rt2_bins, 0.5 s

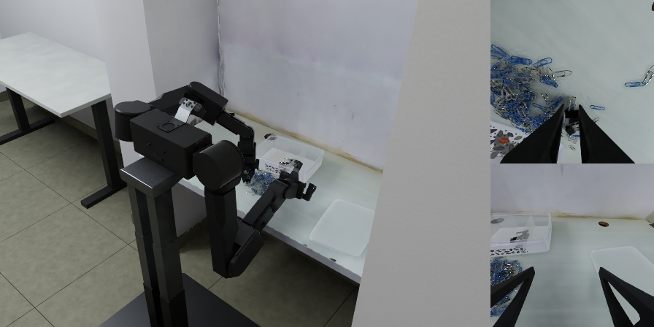R 443 -231 120, 93 0 -36, 0 -100 1, 99. L 415 34 25, 0 0 -100, -57 82 0, 22. Camera -818 -1002 1214, 63 53 -56, 65 -76 0

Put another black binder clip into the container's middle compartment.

0 128 128 128 128 128 128 2 128 129 119 128 128 128 199
